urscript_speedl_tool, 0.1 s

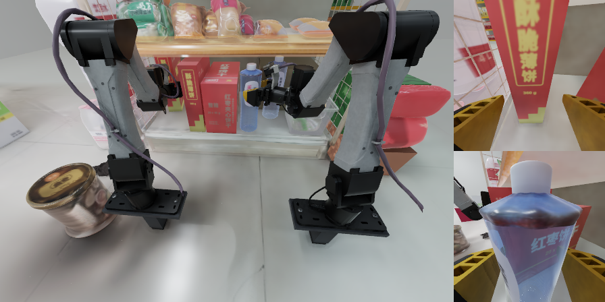R 85 249 629, -85 0 53, 53 1 85, 76. L -273 280 769, -6 14 99, 100 0 7, 87. Camera 422, -2 66 75, 100 2 0

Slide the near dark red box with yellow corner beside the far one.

speedl(in_tool([-0.004, 0.001, -0.002, 0.04, 0.00, 0.00]), a=5) # right
rq_move(80) # right
speedl(in_tool([0.001, 0.000, 0.022, 0.00, 0.00, 0.00]), a=5) # left
rq_move(18) # left
